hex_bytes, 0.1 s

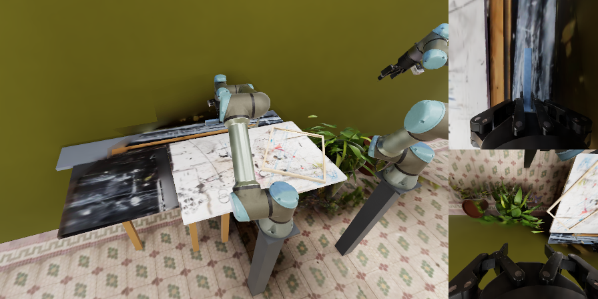R 891 506 1192, -17 87 46, -94 -1 -33, 87. L -17 896 1343, 0 100 0, -31 0 95, 18. Camera 929, 1 66 75, 100 -1 0

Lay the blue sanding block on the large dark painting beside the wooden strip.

8008008008008008000008007FE81F800800800FFE
